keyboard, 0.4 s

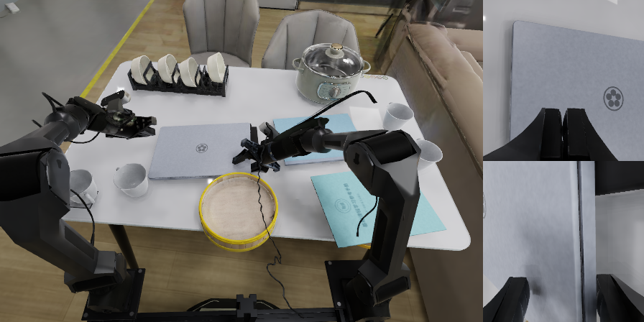R 20 656 484, -71 68 16, 69 73 -3, 43. L -263 561 527, 38 78 51, 91 -41 -6, 0. Camera 695, 1 80 60, 100 -2 0

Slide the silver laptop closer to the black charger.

R> a1 r2 w1 x17
